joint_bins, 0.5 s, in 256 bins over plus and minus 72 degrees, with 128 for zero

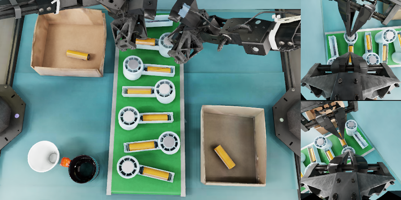R joints -30 5 33 4 10 -3, 224 -66 97, 33 59 -74, 87 -49 -1, 0. L joints 34 19 7 -27 43 54, 234 16 96, -3 -49 -87, -100 7 0, 0. Camera -156 -17 781, 27 1 -96, 2 -100 -1

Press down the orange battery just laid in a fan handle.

128 128 128 126 128 130 0 129 130 134 123 121 135 0
